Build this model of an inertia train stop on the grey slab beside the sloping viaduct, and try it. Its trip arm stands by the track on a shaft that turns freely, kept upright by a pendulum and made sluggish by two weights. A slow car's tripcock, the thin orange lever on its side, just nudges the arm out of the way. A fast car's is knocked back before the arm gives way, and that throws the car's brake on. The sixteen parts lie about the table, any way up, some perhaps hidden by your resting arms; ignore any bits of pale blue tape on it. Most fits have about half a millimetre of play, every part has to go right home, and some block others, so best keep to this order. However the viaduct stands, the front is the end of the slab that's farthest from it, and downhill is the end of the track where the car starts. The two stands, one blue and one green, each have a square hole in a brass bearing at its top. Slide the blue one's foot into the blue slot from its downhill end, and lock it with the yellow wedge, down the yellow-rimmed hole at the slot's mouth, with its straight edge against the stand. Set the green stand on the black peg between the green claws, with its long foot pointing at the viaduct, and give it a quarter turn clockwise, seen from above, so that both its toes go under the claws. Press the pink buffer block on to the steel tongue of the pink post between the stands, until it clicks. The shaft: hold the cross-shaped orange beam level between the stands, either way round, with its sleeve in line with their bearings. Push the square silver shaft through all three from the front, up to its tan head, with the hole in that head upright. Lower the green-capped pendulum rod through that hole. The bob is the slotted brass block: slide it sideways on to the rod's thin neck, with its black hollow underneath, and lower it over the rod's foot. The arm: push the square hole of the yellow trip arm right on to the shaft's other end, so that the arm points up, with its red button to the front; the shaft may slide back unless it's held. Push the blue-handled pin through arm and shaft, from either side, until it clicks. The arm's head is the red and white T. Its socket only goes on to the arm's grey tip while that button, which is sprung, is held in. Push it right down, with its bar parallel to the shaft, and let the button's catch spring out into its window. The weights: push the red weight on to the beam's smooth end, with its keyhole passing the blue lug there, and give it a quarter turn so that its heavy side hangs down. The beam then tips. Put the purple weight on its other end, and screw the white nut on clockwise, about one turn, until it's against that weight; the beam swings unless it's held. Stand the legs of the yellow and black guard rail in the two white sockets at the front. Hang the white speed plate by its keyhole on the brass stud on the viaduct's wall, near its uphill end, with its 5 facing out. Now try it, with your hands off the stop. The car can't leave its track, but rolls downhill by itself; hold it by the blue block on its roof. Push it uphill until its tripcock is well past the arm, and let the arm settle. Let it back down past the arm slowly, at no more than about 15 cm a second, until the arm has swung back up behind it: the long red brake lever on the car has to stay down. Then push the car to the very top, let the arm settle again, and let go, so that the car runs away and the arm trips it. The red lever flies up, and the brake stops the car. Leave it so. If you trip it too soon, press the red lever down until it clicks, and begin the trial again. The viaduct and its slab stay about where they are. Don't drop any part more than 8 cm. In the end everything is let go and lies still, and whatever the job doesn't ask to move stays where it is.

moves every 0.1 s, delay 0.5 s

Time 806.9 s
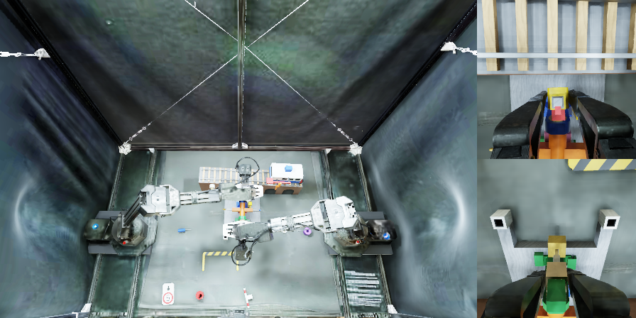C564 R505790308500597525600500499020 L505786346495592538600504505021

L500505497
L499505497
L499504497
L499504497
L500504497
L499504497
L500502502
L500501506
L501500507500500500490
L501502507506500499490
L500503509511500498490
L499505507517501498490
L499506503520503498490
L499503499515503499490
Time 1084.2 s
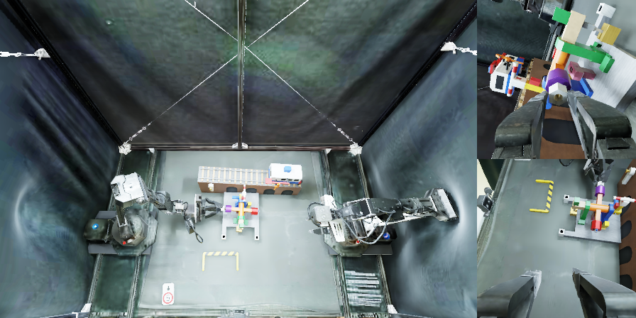C564 R563738298439579494512502401033 L485784326600509498491594467019

R492507501500501496500 L499503501520501500490
R492507500500501496500 L499503502521502500490
R492507500499501496500 L499503502521502500490
R492506500499501497500 L500502502521502499490
R492506500500501497500 L500502502521501499490
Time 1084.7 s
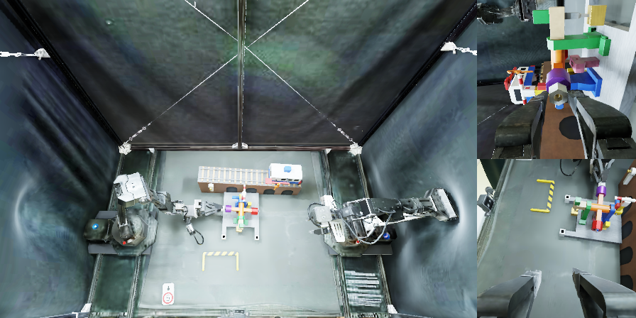C564 R563738298439579494513502401033 L485784326600509498491600502019

R492507501500502496500 L499503502521501499490
R492507501500502496500 L499502502512501500490
R492507500500501496500 L499503502504500500490
R493506500500501496500 L499503502
R493506499500501497500 L499503502
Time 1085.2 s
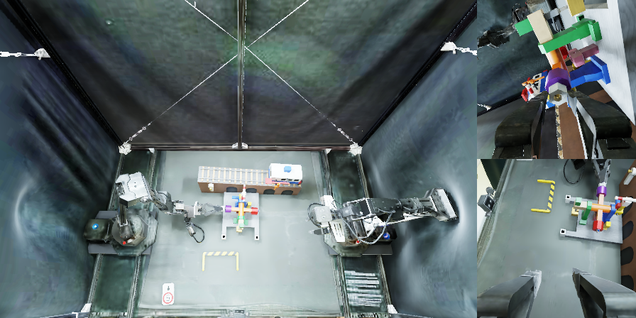C564 R563738298439579493513502401033 L485784326600509497493592538019

R492506499500501497500 L499503502
R492507499499500496500 L499503502
R492507499499501496500 L499502502
R492507500499501496500 L499502502
R492506500500501497500 L499503502
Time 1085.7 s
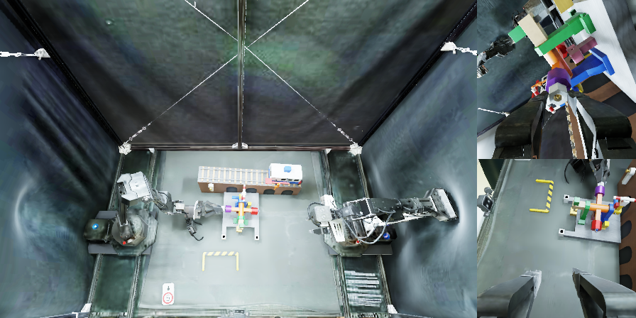C564 R563738298439579494512502401033 L485785326600508497495586551019

R492506501500501497500 L499503502
R492507501500501496500 L499502502
R492507500500501496500 L499502502
R492507500500501496500 L499503502
R492506501500501497500 L499502502
